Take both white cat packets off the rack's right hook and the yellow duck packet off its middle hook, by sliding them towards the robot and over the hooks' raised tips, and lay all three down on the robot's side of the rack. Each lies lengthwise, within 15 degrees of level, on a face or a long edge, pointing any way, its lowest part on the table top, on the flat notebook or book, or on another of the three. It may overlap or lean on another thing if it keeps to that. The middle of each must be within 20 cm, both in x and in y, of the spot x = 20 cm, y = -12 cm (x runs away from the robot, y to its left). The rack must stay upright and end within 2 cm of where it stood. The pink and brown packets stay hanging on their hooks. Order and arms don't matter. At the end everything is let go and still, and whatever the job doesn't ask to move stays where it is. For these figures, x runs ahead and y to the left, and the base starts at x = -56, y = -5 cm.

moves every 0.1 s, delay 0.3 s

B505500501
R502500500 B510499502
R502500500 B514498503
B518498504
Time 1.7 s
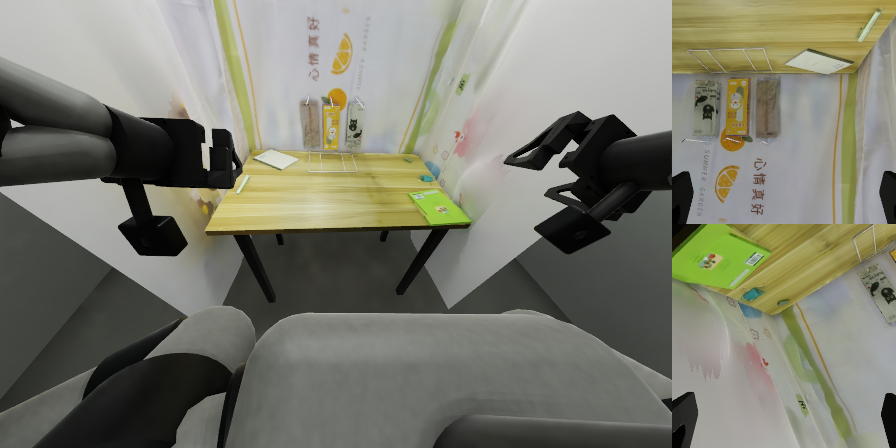C546 R581535318499562579415458532089e613563224 L454536317501561579400501501089e412555231

B519498505
B519497504
B519497504
B518497504
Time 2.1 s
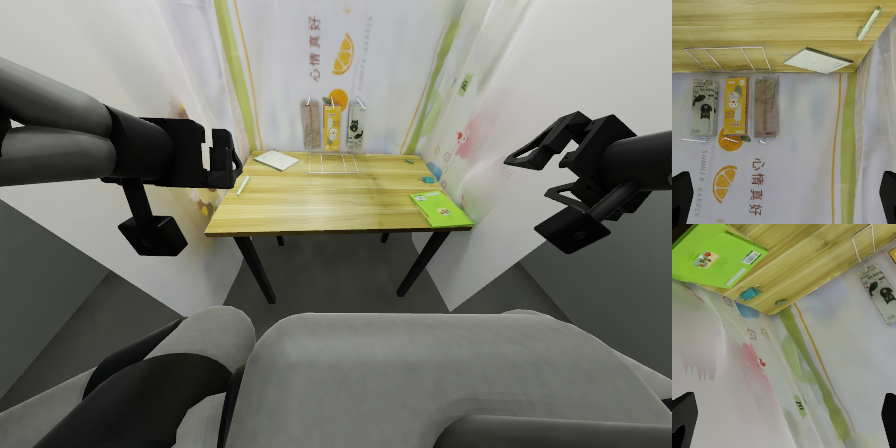C546 R580538319500562579415458533090e612567225 L454539319502561579400501501089e412558233

B518497504
B518497505
B519497505
B519497504
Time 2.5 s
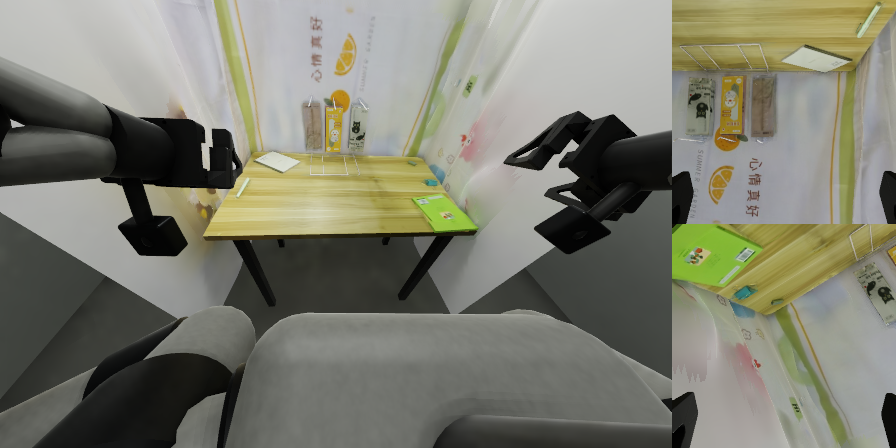C546 R578540323498562579415458531090e610569229 L451541320501561579400501500089e410560234

B519497504
B519497504
B518497505
B518497505
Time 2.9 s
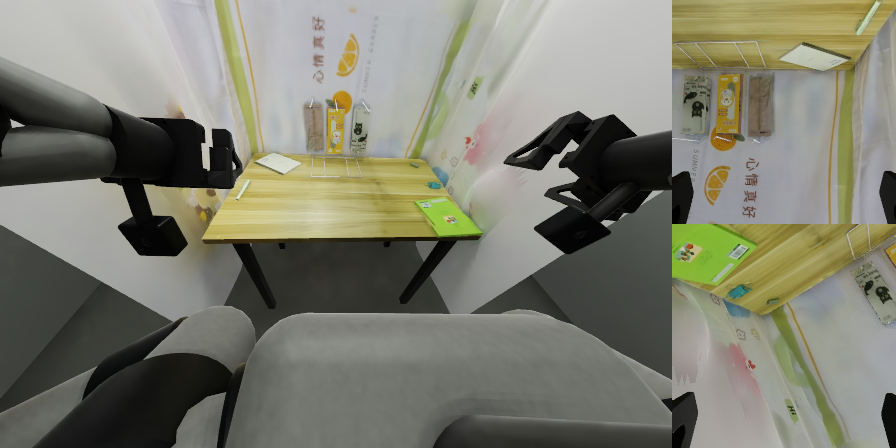C546 R581542321498562579415458531090e614570227 L454543318500561579400501500089e413562231

B518497504
B519497504
B519497504
B519497504
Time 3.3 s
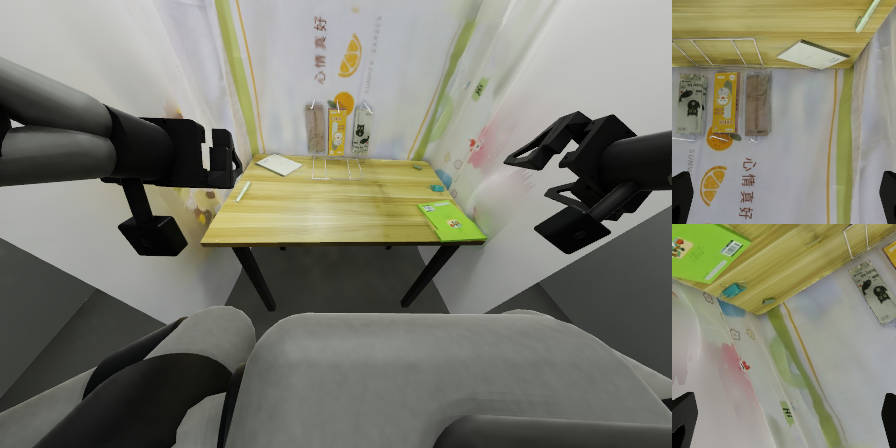C546 R582539319498562579415458531090e615567225 L456540316501561579400501500089e415559229

B519497505
B518497505
B518497505
B518497504
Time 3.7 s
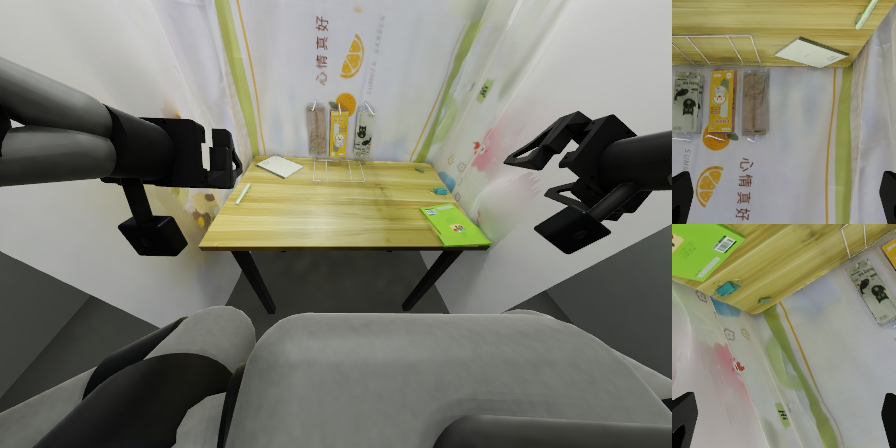C546 R579538319498562579415458531090e611566226 L452539317501561579400501500089e411558230

B519497504
B519497504
B519497504
B519497504
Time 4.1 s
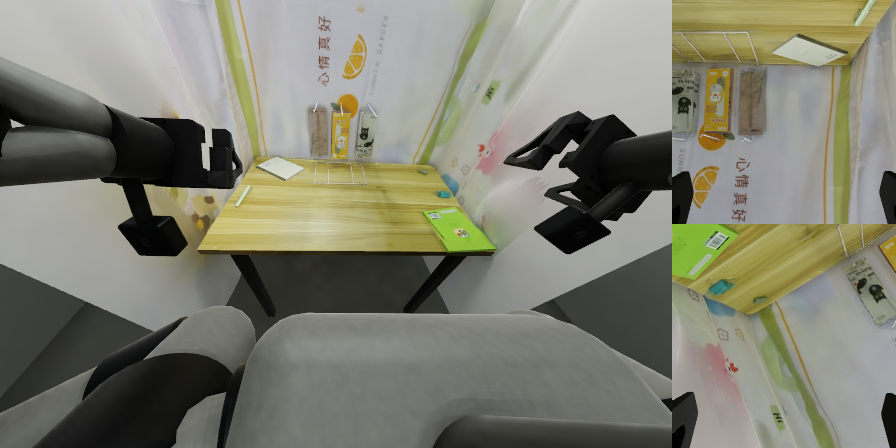C546 R582540321499562579415458531090e615568227 L455540319501561579400501500089e414560232

B519497505
B518497505
B518497504
B518497504
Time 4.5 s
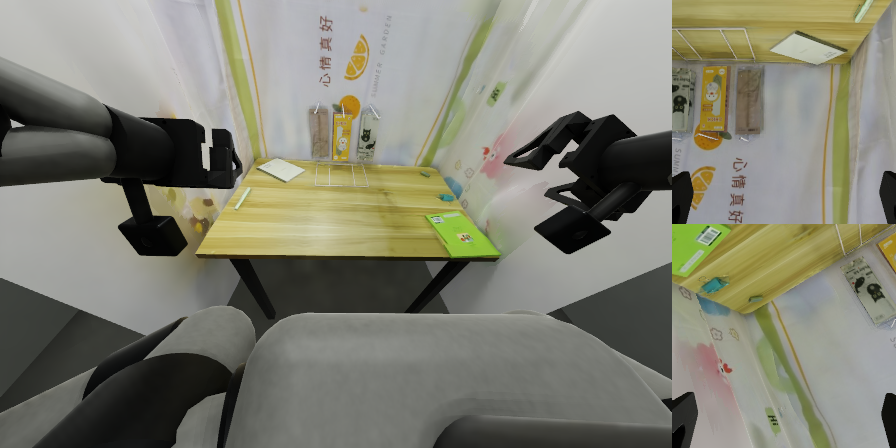C546 R581539315499562579415458532090e613567221 L454540314501561579400501501089e413559227

B518497504
B519497504
B519497505
B519497505
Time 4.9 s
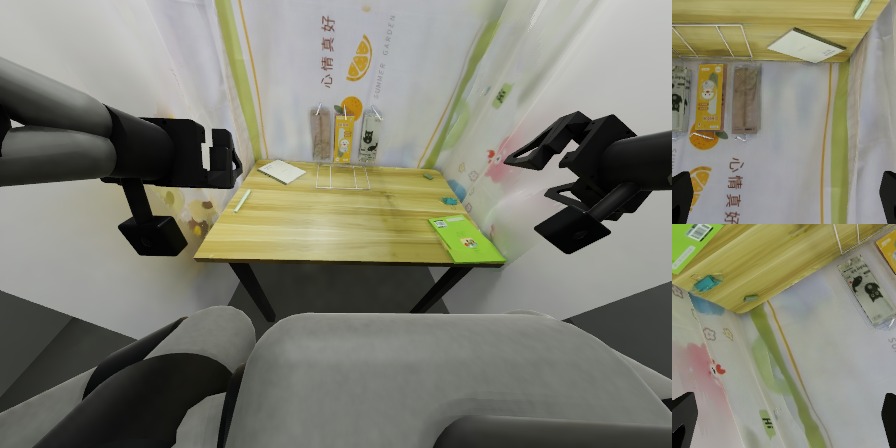C546 R582538319499562579415458532090e614566225 L455539317501561579400501500089e414558231

B519497505
B518497504
B518497504
B518497504
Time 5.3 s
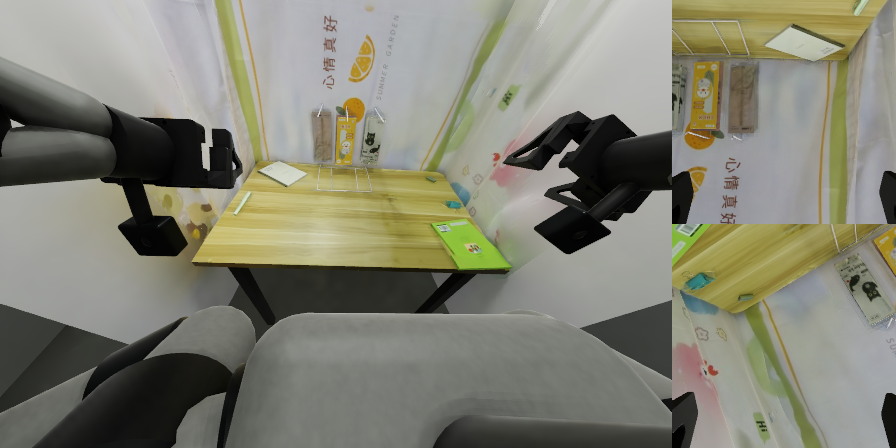C545 R582541321499562579415458532090e614569227 L455541319501561579400501500089e414561233

B519497504
B519497504
B519497505
B519497505
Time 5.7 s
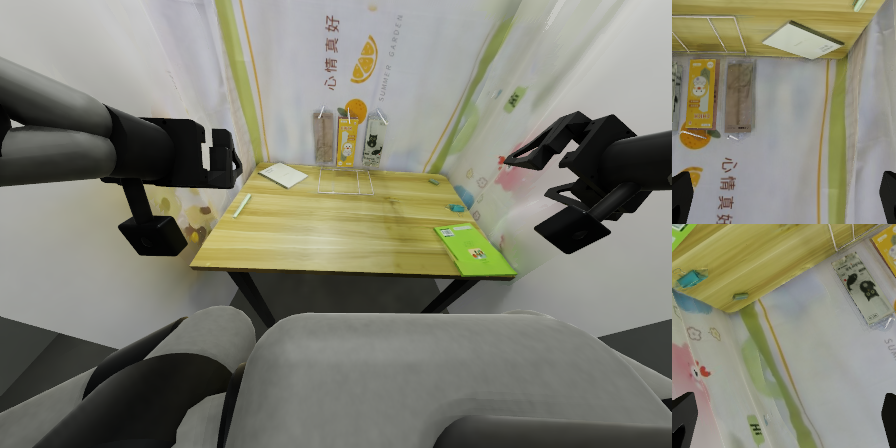C546 R581538319499562579415458532090e614566225 L454539317501561579400501500089e413558230

B518497504
B518497504
B518497504
B519497505
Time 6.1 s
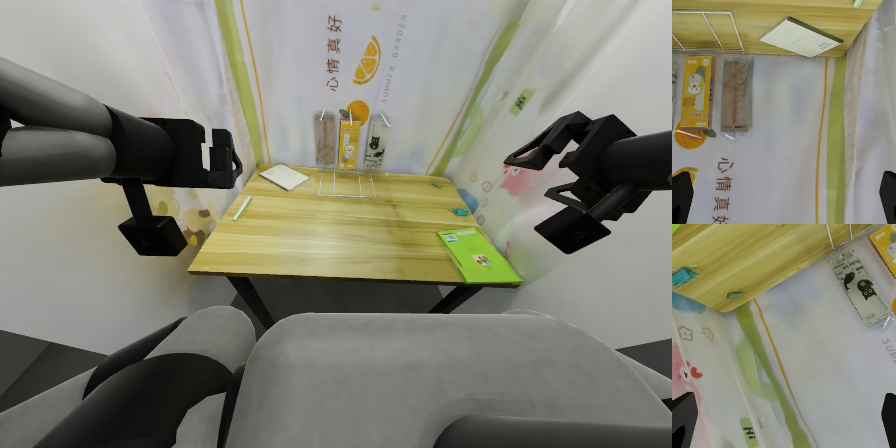C546 R578538321498562579415458531090e611566228 L452538319501561579400501500089e411558232

B519497505
B519497504
B519497504
B518497504
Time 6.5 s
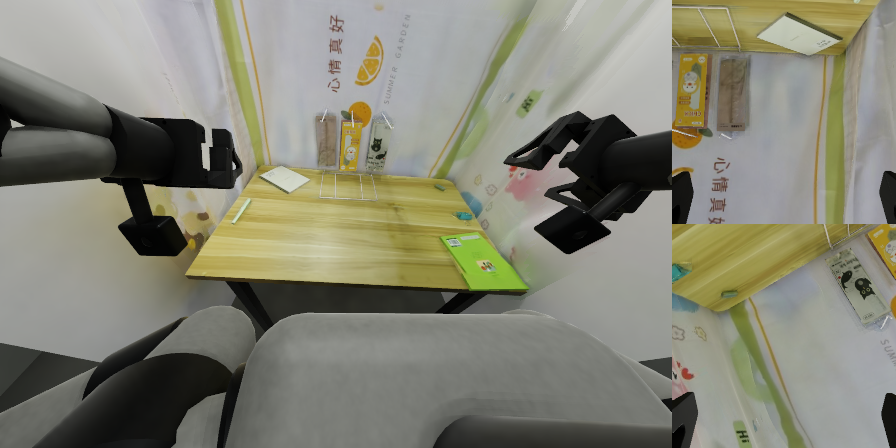C546 R579537324497562579414458530090e613565231 L453538320500561579400501499089e413557233

B518497504
B518497505
B519497505
B519497504
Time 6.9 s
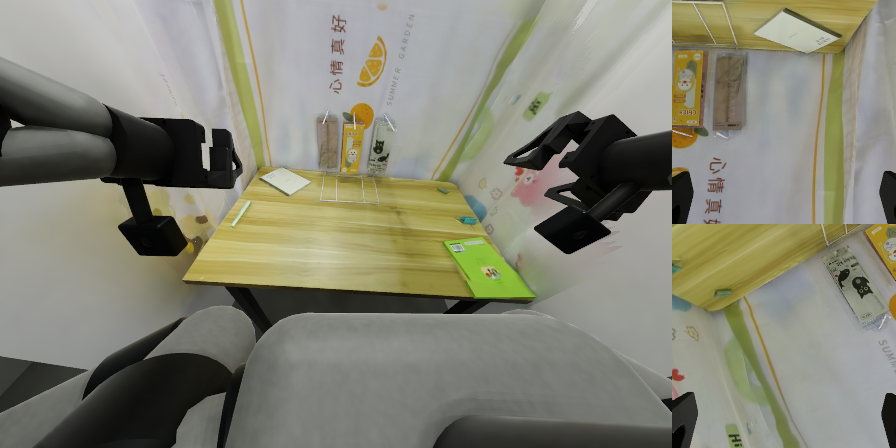C546 R581538319499562579415458532090e613566225 L454539317501561579400501501089e413558230

B519497504
B519498504
B518498505
B518498505
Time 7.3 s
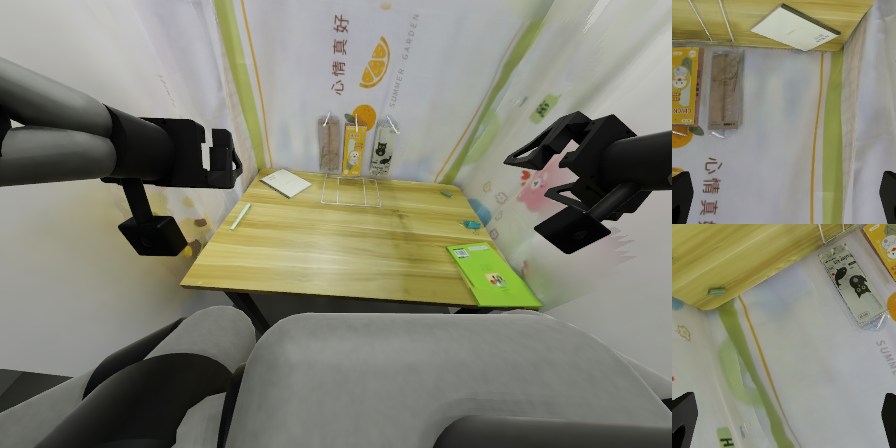C546 R583540318499562579415458532090e616568224 L457541316501561579400501500089e415560230

B518498504
B519498504
B519498504
B519498504
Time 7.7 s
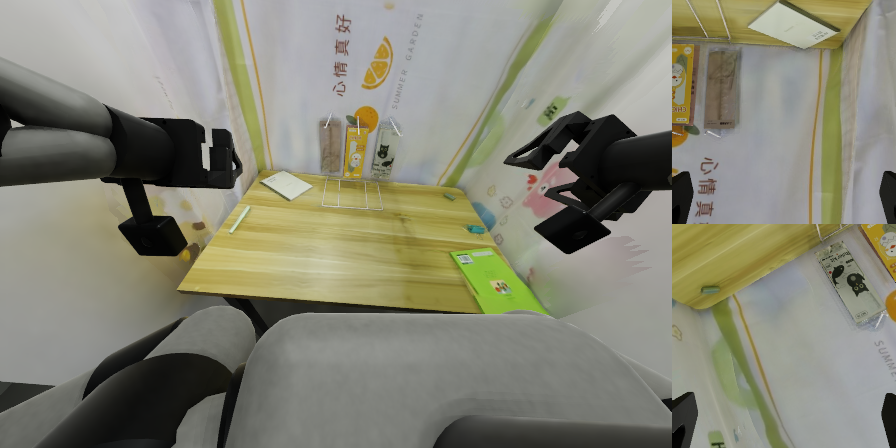C546 R581537319498562579415458531090e614566225 L454538316500561579400501499089e414557229

B519498505
B519499505
B519499504
B519499504
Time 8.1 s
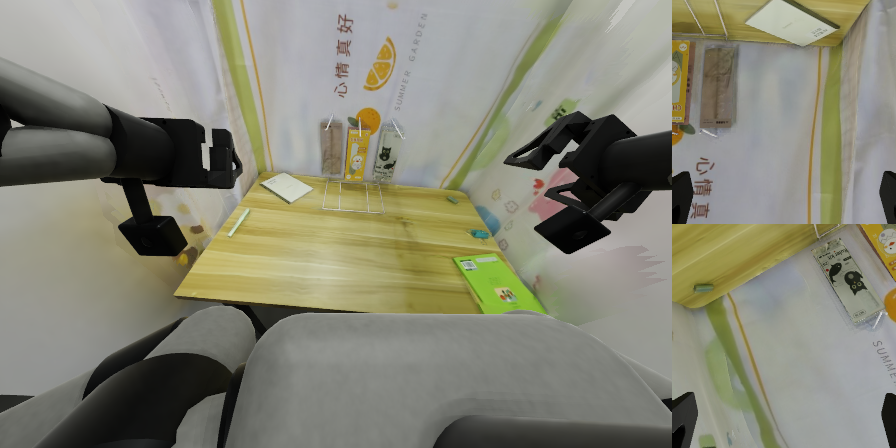C546 R582538319500562579415458533090e613566225 L455539319502561579400501501089e413558232

B518499504
B518499504
B518499505
B519499505
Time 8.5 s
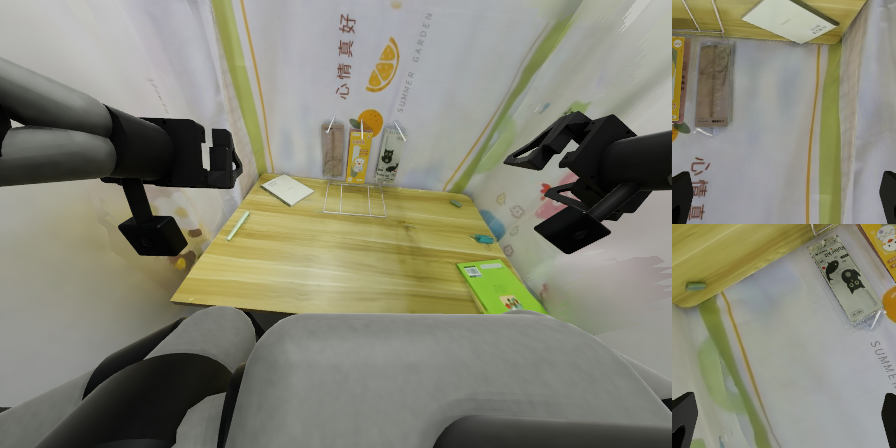C546 R583543318498562579415458531090e616571224 L456544315500561579400501499089e416563228

B519499504
B519499504
B519499504
B519499504
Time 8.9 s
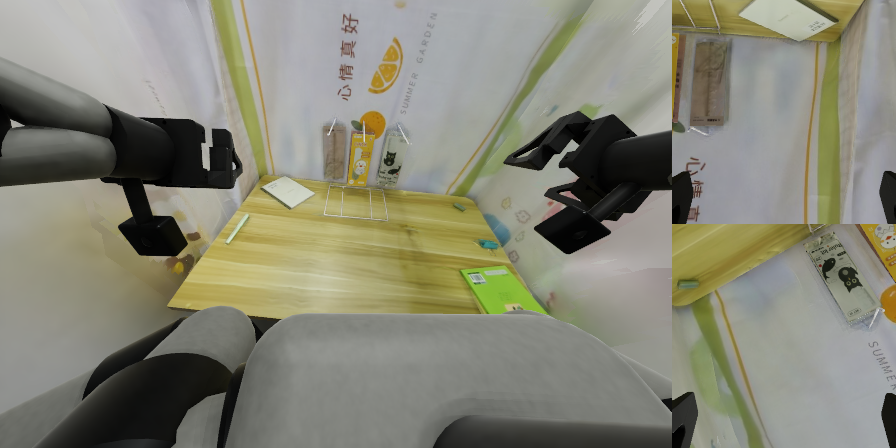C546 R580538317500562579416458533090e611566222 L453539317502561579400501502089e411558231

B519499505
B519499505
B519499504
B519499504
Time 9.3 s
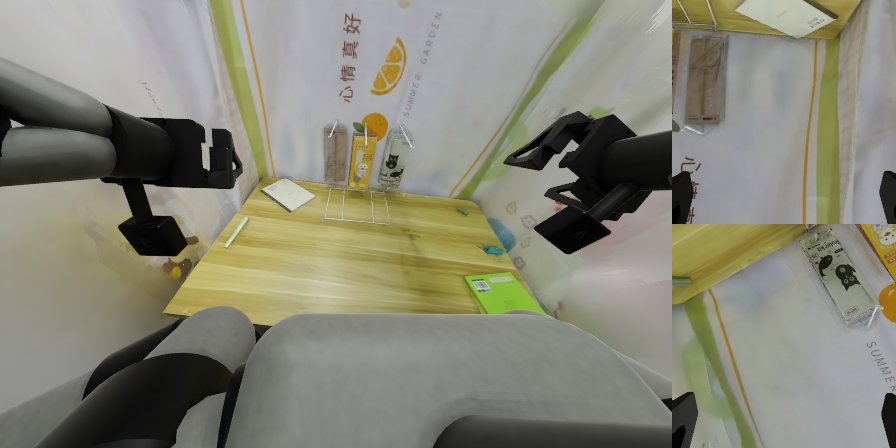C546 R577539319499562579415458532090e608568225 L450540319502561579400501501089e408559232

B519500504
B514500503
B509501502
hold
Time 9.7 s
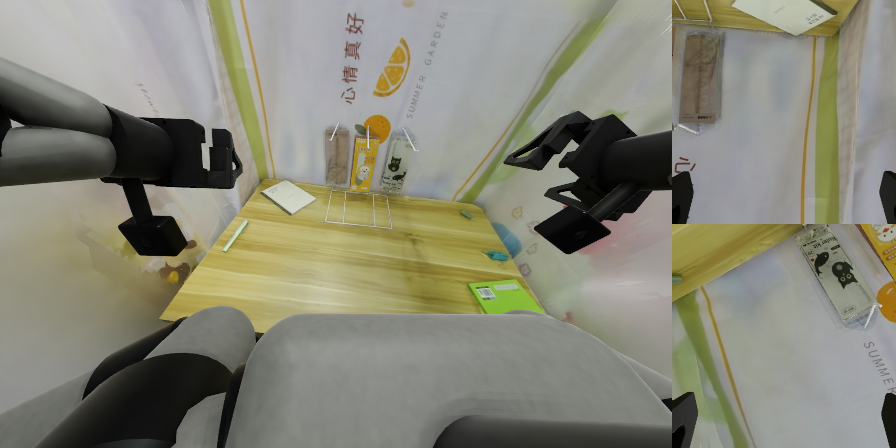C547 R584540317499562579415458532090e616568222 L458541316501561579400501501089e416560229

hold
hold
hold
Re500500500
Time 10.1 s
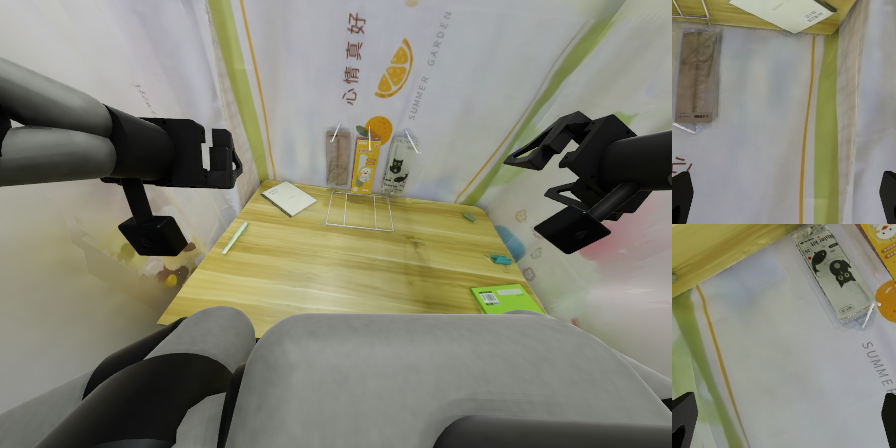C546 R580537317500562578416458534090e611566223 L453538318503561579400501503089e410557232

R499500501500499502500e501500501
R498500503499498505500e502500504
R497499506498496507500e503500507
R495495507499495510500e504499509
R493493508499494512500e504499510
R492493509498493513500e505499512
R492492510498493515500e505499514
R491491511498493517500e505499514
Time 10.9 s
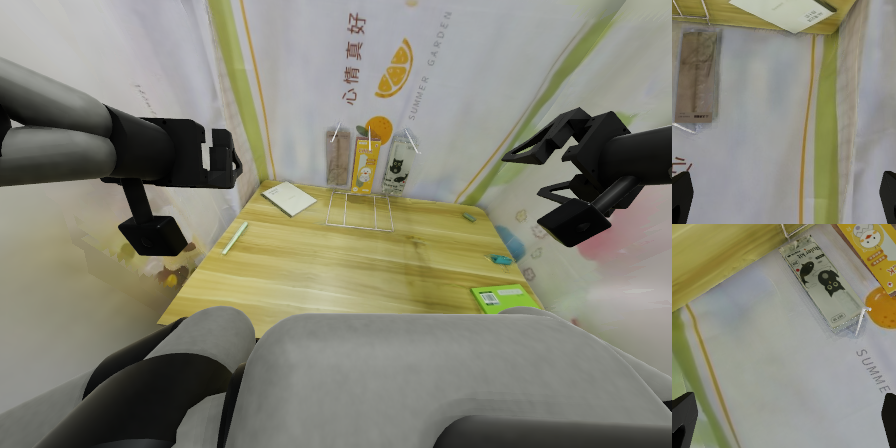C546 R579538320488564576420449531090e612566225 L453538318503561579400501503089e410557232

R491490512497492518500e506498516
R491488513496491519500e507496518
R491486515495491520500e507495519
R491486516495492520500e506495520
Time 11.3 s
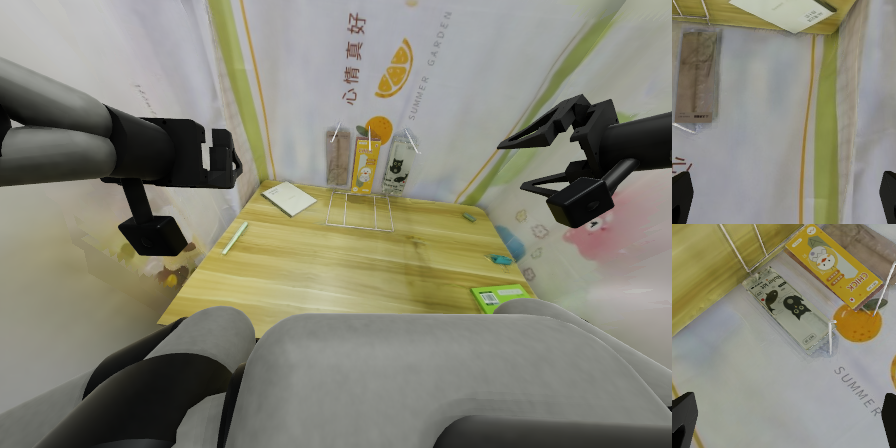C546 R576536324466562570431433526090e614566231 L453538318503561579400501503089e410557232

R492485516495492521500e506495520
R493484517494492522500e506494520
R495485519492493522500e505492520
R495486520491493522500e505491521
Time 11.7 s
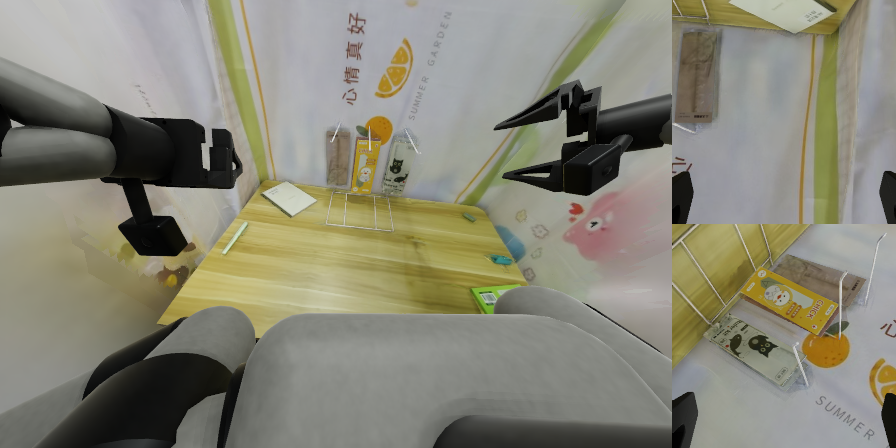C546 R572532331441554559450417526090e616564238 L453538318503561579400501503089e410557232

R496485521491493522500e505491520
R497487523490495522500e504490520
R498488524489496522500e503489519
R499491525488496521500e503488518
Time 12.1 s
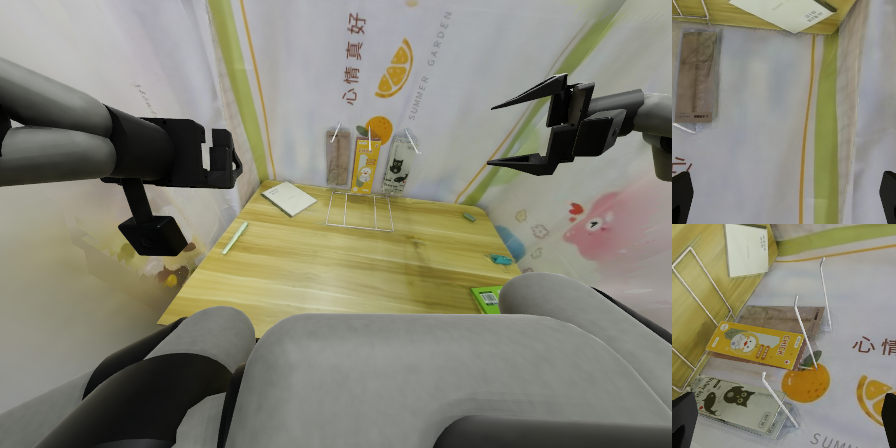C546 R571529339420539545476409535090e618561246 L453538318503561579400501503089e410557232

R501494527488498520500e502487518
R501496527487499519500e502487516
R502499527486499519500e501486515
R503503527486501517500e501486514
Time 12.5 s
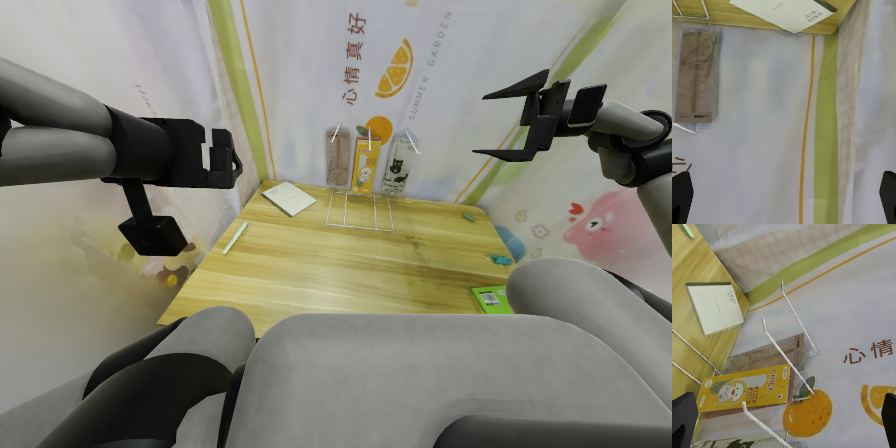C546 R570528350409520536501414551090e619557253 L453538318503561579400501503089e410557232

R504505527485502516500e500486512
R505508525485502515500e500485511
R506512524485503513500e500485510
R507514523485505512500e500485508
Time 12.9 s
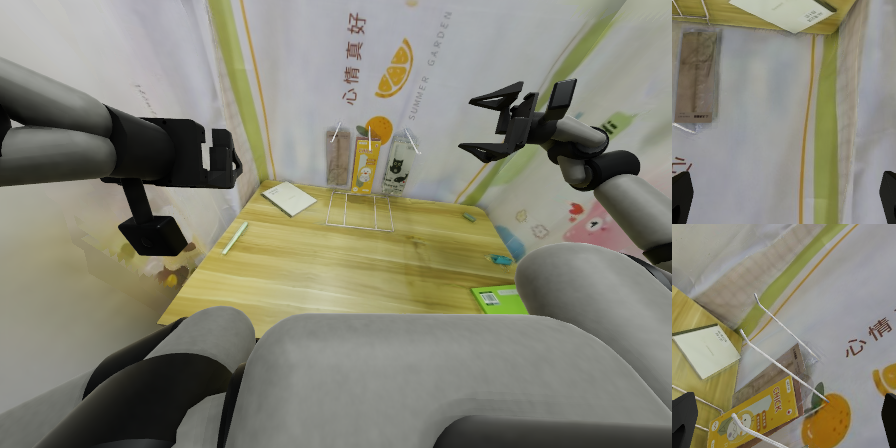C546 R571532361406503533521431569090e620553259 L453538318503561579400501503089e410557232

R508516521485505511500e499485507
R509519518485506509500e499486506
R510520516486506508500e499486504
R511521514487506507500e499486504
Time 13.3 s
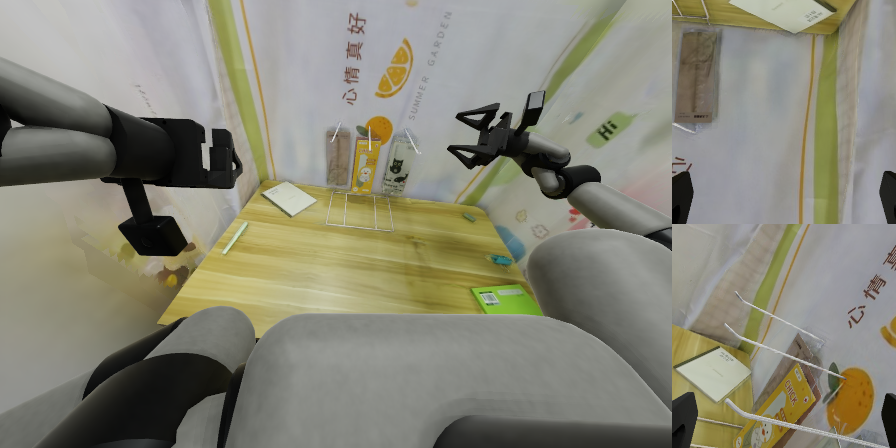C546 R573540370407494537536454581090e620548262 L453538318503561579400501503089e410557232

R512522512487507506500e499487503
R511520509488507505500e499488501
R512519507489506504500e499489501
R512519505490506503500e499490501
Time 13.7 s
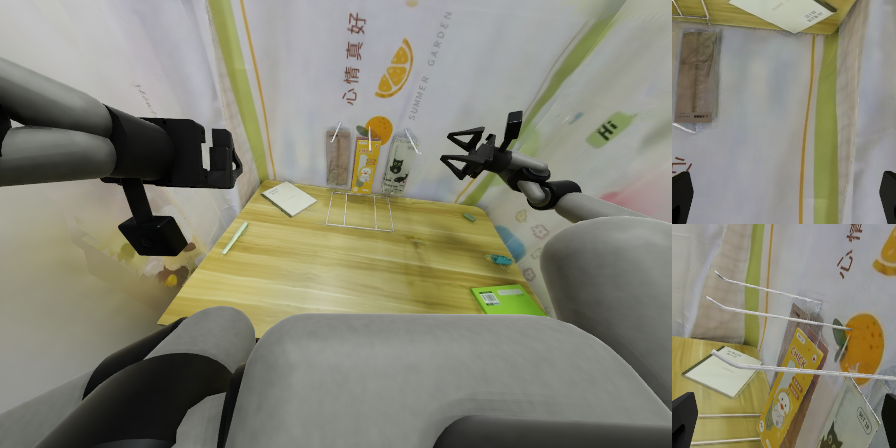C546 R576551375411493545545474585090e619543264 L453538318503561579400501503089e410557232

R512517504492506503500e499491500
R511515503493506502500e499491500
R510512502494505501500e499493500
R508507502495504501500e500494499
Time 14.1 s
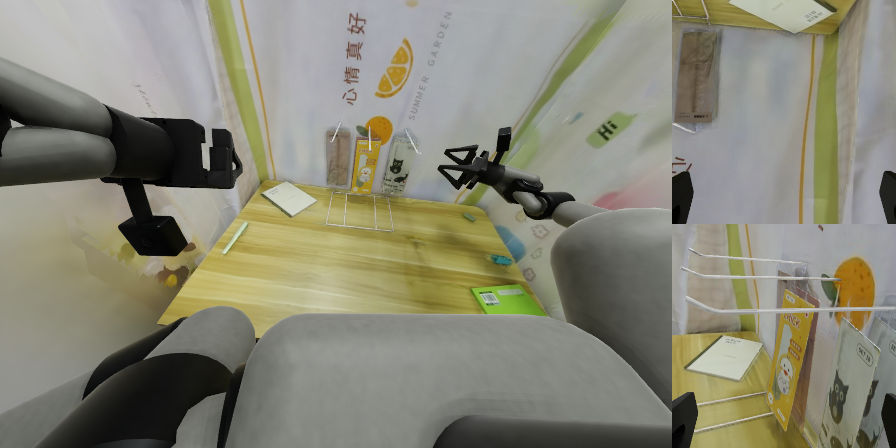C546 R580562376415497553553492584090e619539264 L453538318503561579400501503089e410557232

R508505502497504501500e500495500
R506503501498502501500e500497500
R504500501e500498500
R502497501
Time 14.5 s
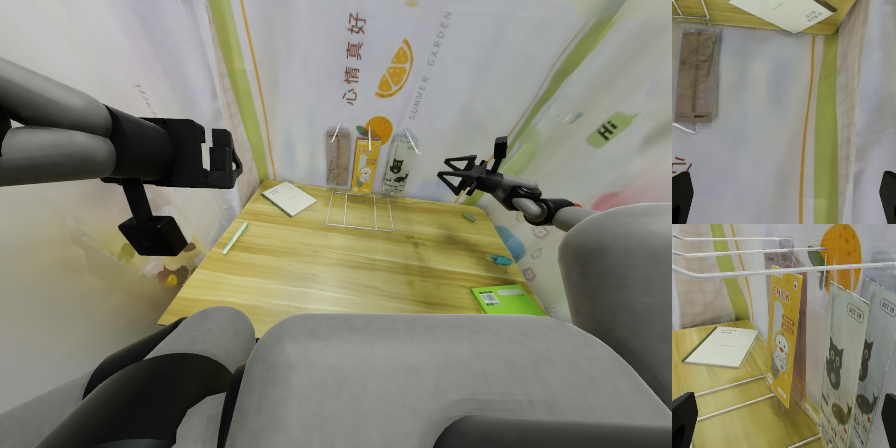C546 R583567377418500557557499582090e618537264 L453538318503561579400501503089e410557232

R501496501
hold
hold
hold
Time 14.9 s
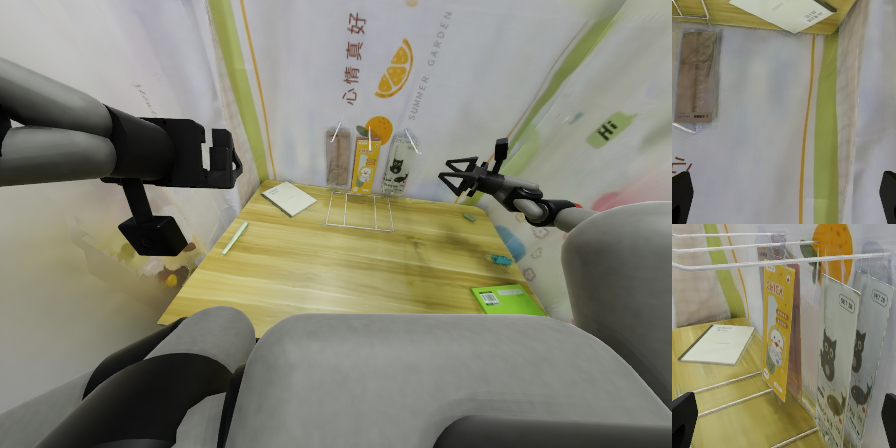C546 R584567377419500558558500581090e618537264 L453538318503561579400501503089e410557232

hold
R500502504500501500460
R499505507500501500460
R494513515500501500471
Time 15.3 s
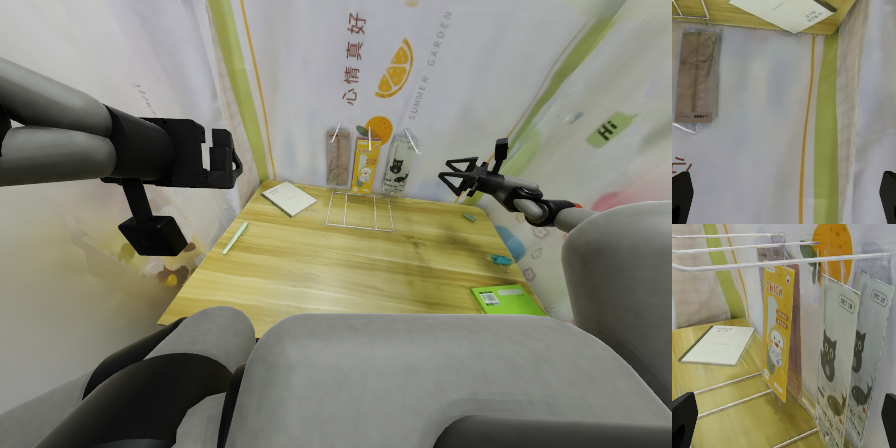C546 R584567377419500558558500581090e618537265 L453538318503561579400501503089e410557232

R491519522500502499491
R488523528500503500500
R487524532
R485523534501503500500
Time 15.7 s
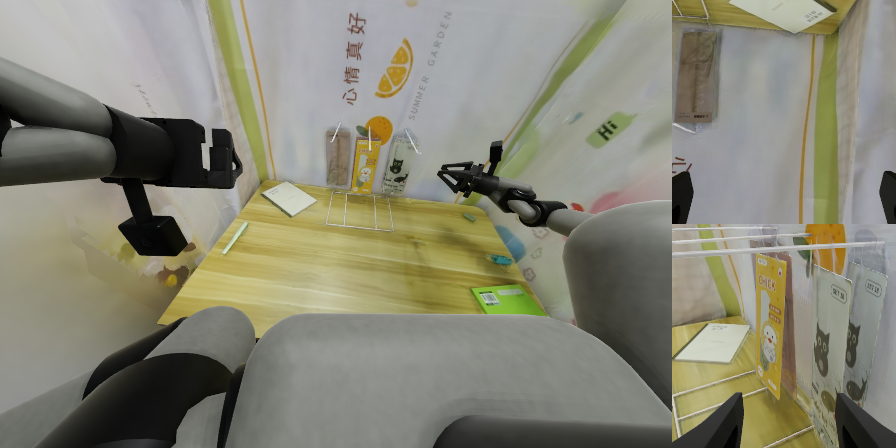C546 R583572382420500560560501580044e616543269 L453538318503561579400501503089e410557232

R481522533
R476517529500502501500
R474512526
R474505519
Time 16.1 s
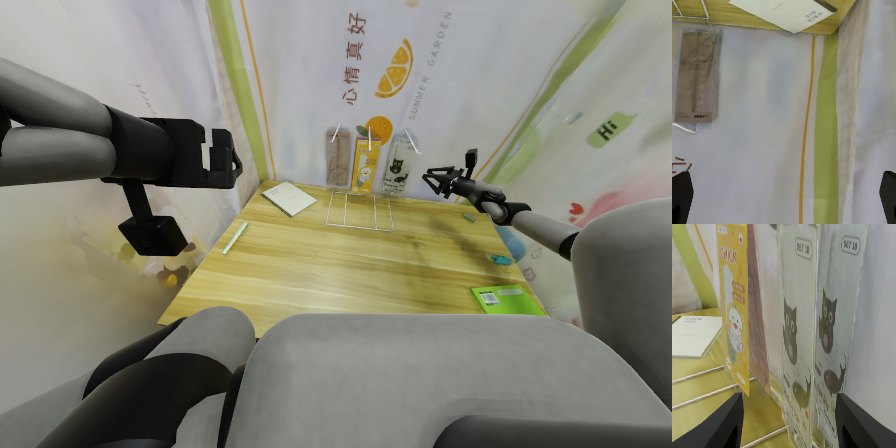C546 R579582395423501563563500577044e609554278 L453538318503561579400501503089e410557232

R477499514
R484498508
R492499505
R497502502
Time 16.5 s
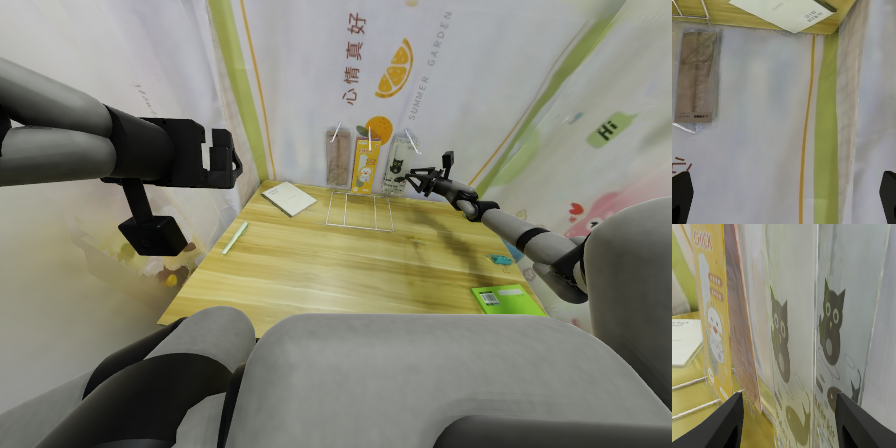C546 R568585402423499563563501577044e603560285 L453538318503561579400501503089e410557232

R499503501
R499503501
R500503501
R500502501
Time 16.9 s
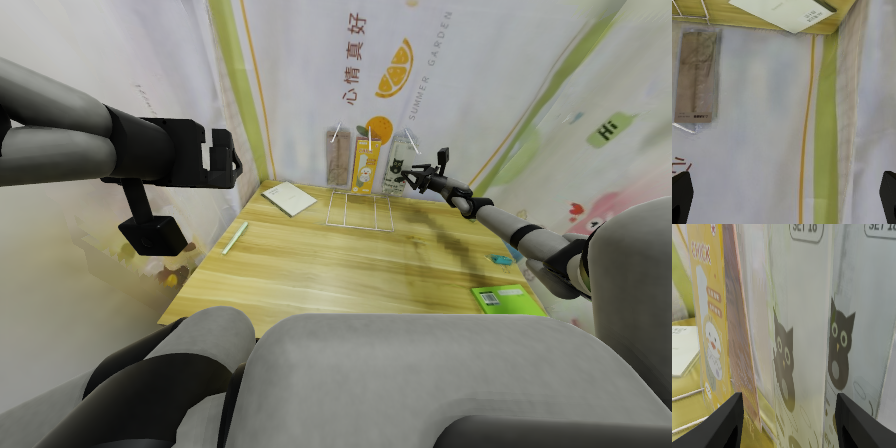C546 R567584404423499564564501577044e601560286 L453538318503561579400501503089e410557232

hold
hold
hold
hold
R500500500500500500460
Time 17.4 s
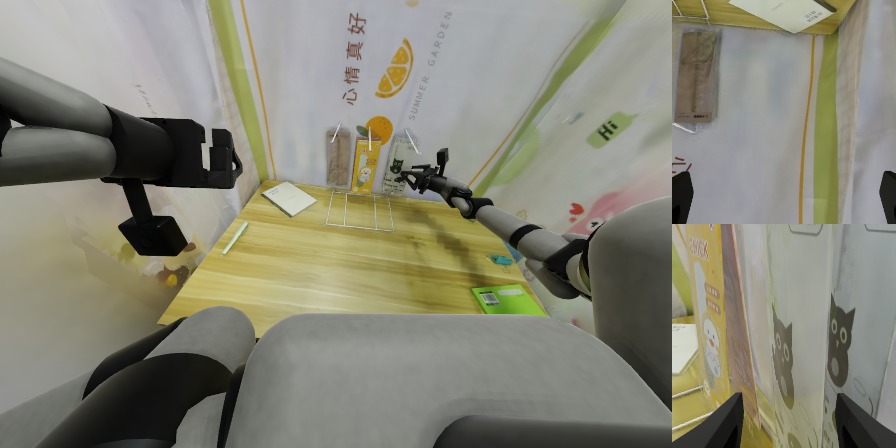C546 R567585404423500564564501577044e601560286 L453538318503561579400501503089e410557232

R500500500500500500460
R500500500500500500471
R500500500500500500492
hold
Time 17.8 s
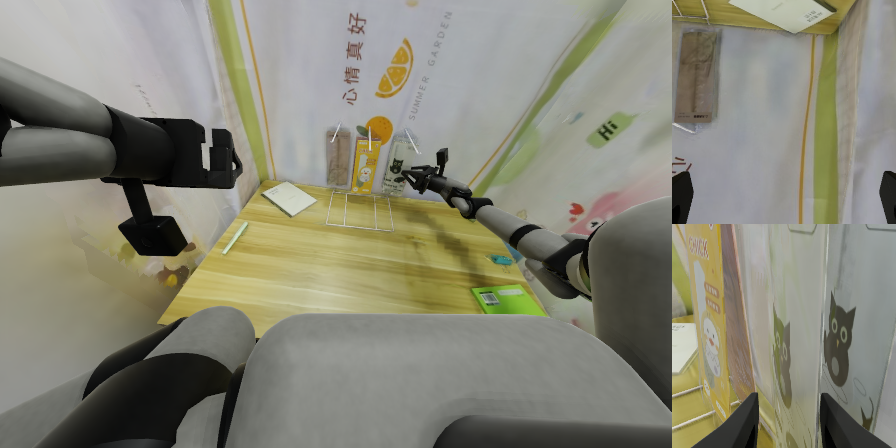C546 R567585404423500564564501577009e601560287 L453538318503561579400501503089e410557232

hold
R500498496
R500497492500499500497
R498496483500492500497
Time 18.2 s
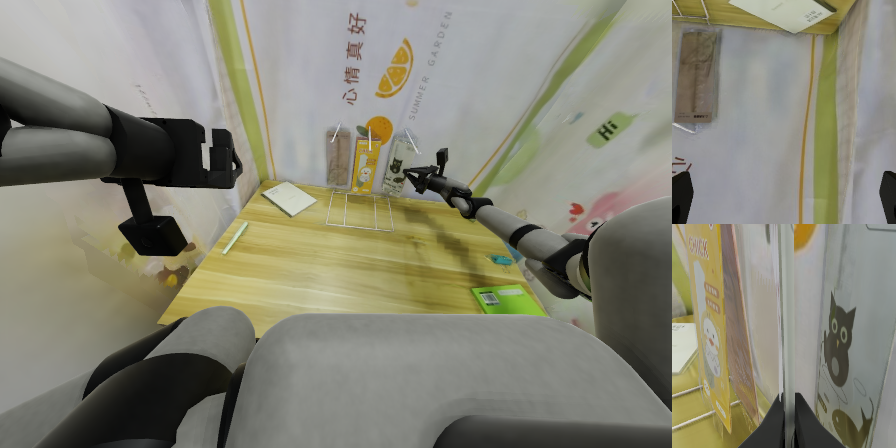C546 R567585404423500564564500577004e602560286 L453538318503561579400501503089e410557232

R499496476500487501497
R498497466500483501497
R497497459500480501497
R497496455501480501497
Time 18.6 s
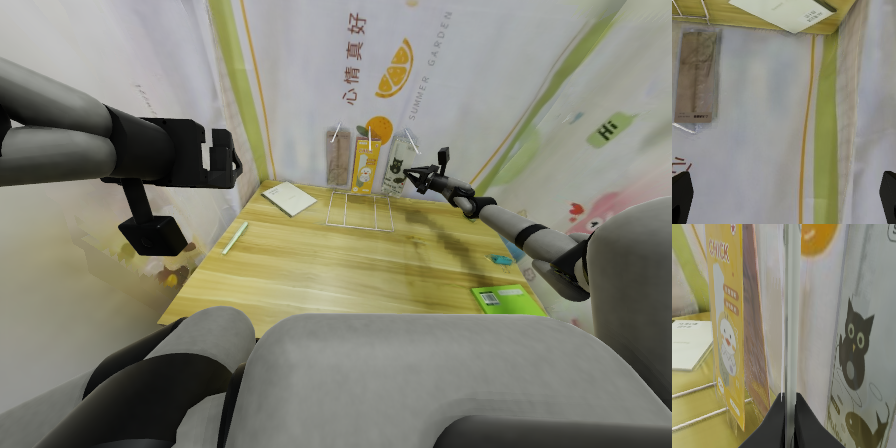C546 R566584400419501559559500581004e603558285 L453538318503561579400501503089e410557232

R497497455501482501497
R498496463500487501497
R498498469500491500497
R498493474501494500497
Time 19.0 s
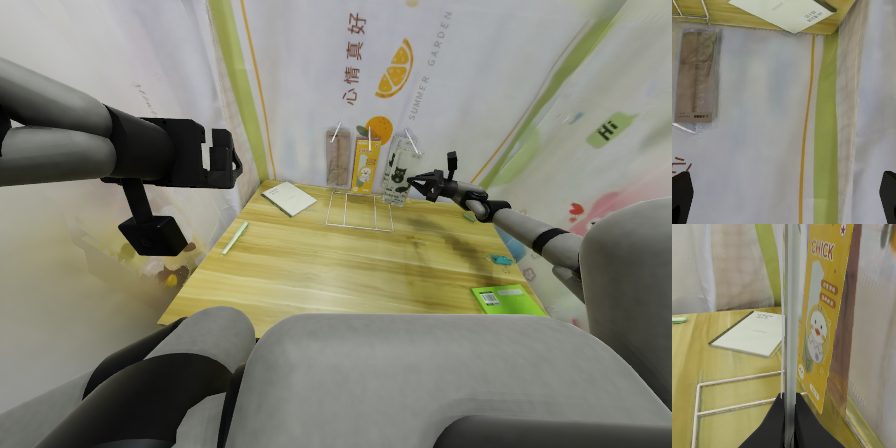C546 R564582382406500533533500594004e608556280 L453538318503561579400501503089e410557232

R498490477500496501497
R499490479
R499491479
R500493481
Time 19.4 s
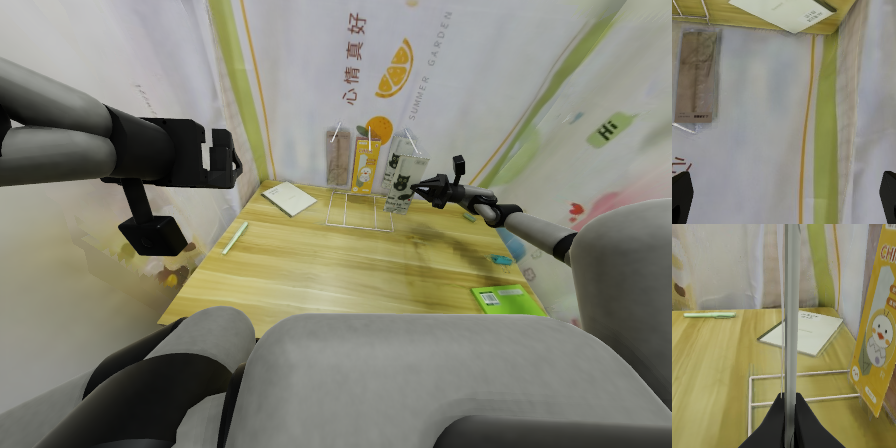C546 R563581373403501525525500597004e612552275 L453538318503561579400501503089e410557232

R500495483
R500497491
R500498497
hold
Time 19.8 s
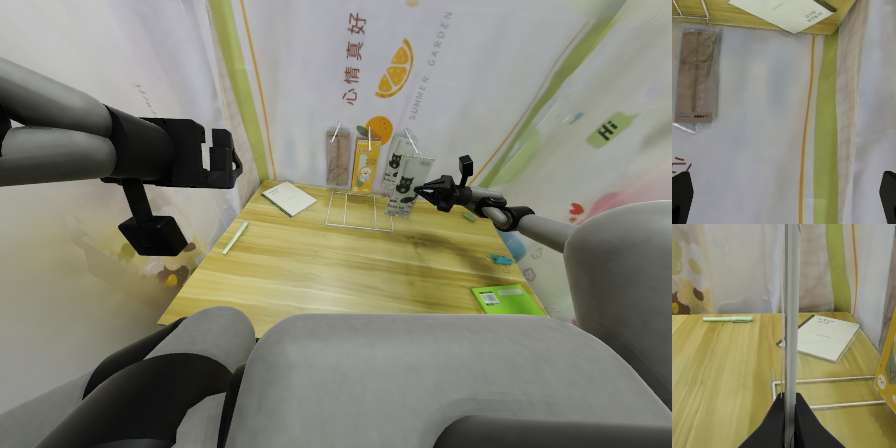C546 R562577364403501523523500597004e615547270 L453538318503561579400501503089e410557232

hold
R499498499
hold
hold
hold
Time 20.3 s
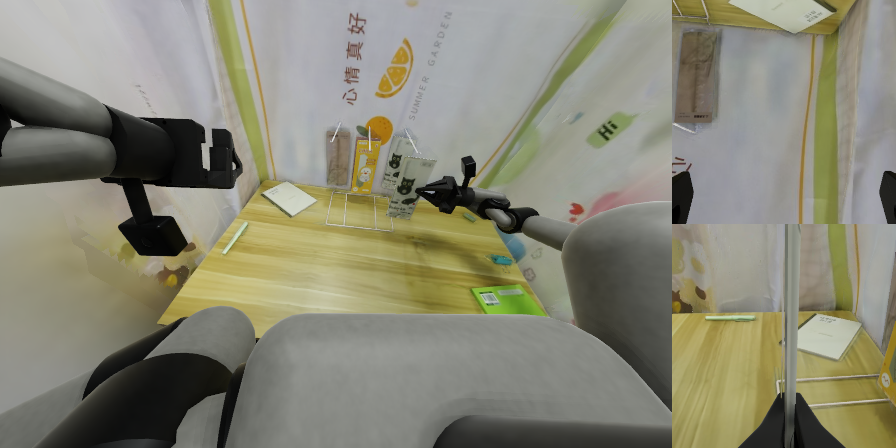C546 R563577364403501523523500597004e616545268 L453538318503561579400501503089e410557232

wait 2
R499501493497501499497
R498501486494501498497
R490502472485501496497
R484502463477502494497
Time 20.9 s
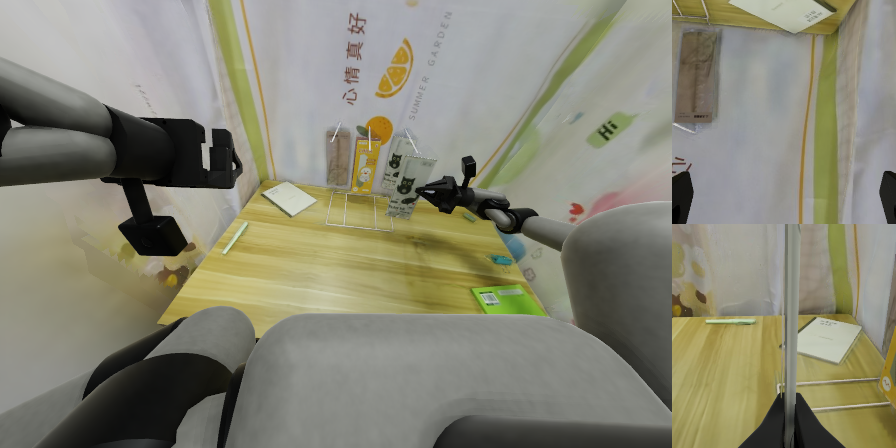C546 R562577363403500523523501597004e616544268 L453538318503561579400501503089e410557232

R474504461473502492497
R470505467471503490497
R463509472471502491497
R459514475471502492497
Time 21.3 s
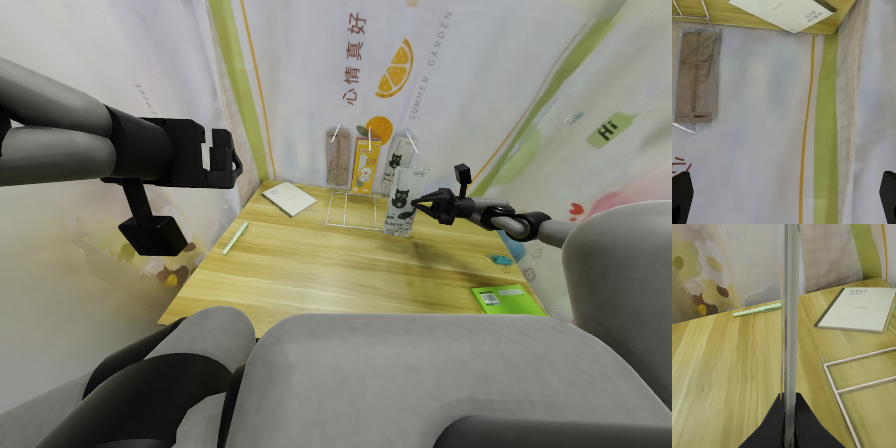C546 R554581348404514524527530592004e618531261 L453538318503561579400501503089e410557232

R458521480470502492497
R454523482470501493497
R454527486470501493497
R455532487470501493497
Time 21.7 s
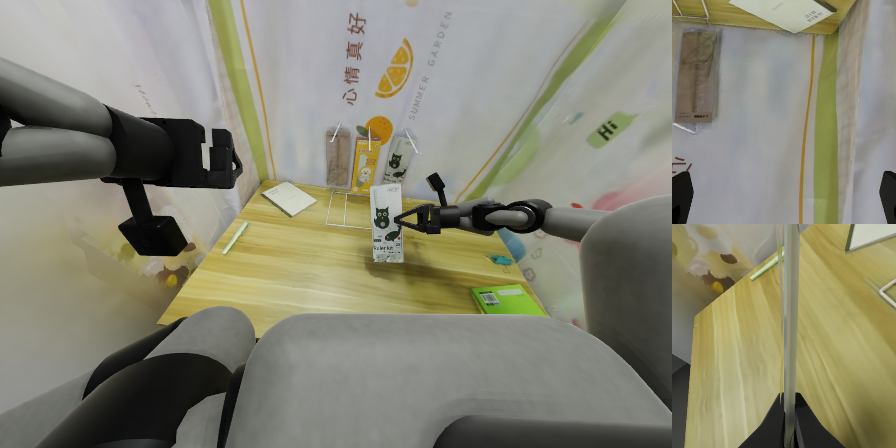C546 R539589337408536517537563568004e617528261 L453538318503561579400501503089e410557232

R462537492471502493497
R464538493471501494497
R474535496476501495497
R481529498481501496497
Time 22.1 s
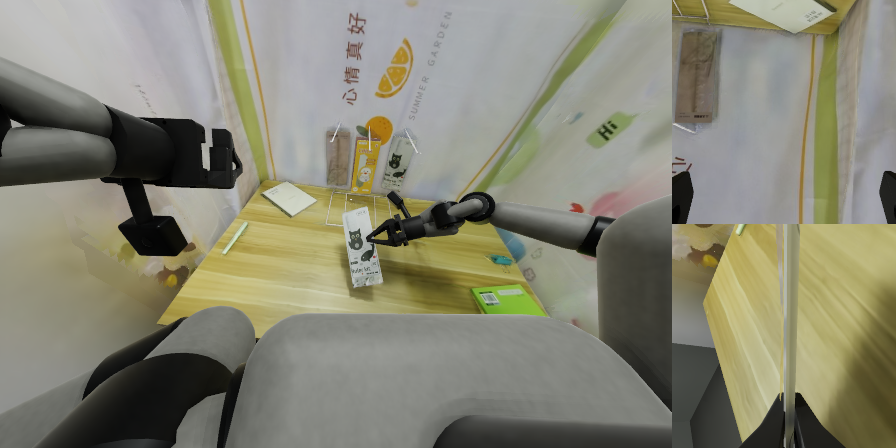C546 R522603332413549502547582533004e612540273 L453538318503561579400501503089e410557232

R490520500489500497497
R496514501496499499497
R499505500
R501503500
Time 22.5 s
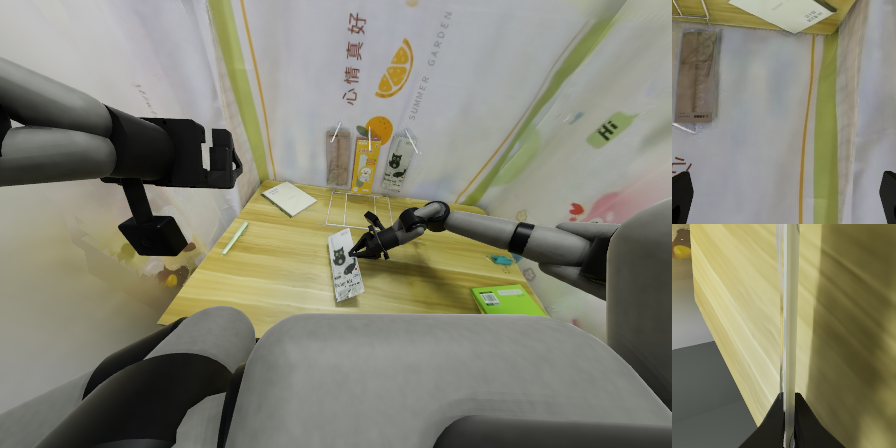C546 R514616330416553489552585508004e605551283 L453538318503561579400501503089e410557232

hold
hold
R505500501500500500540
R509500502500500500540
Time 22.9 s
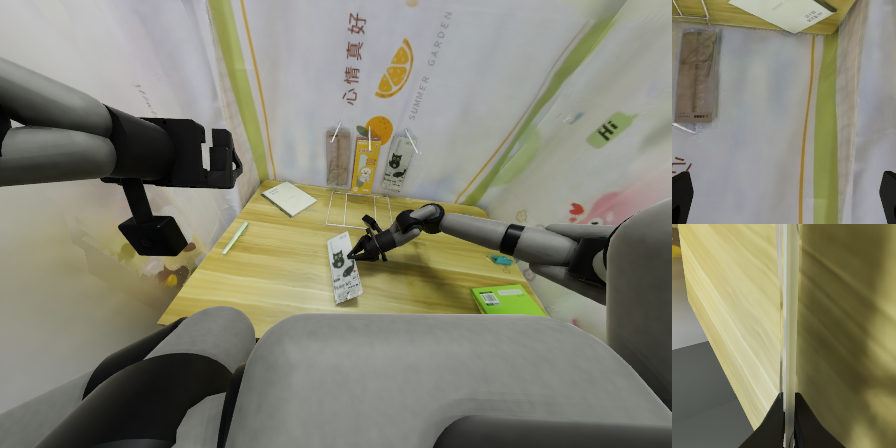C546 R514617330416553488553585507004e603553284 L453538318503561579400501503089e410557232

R519500504500500500533
R529500506501500499512
R539497515506503498500
R543493522511506497500
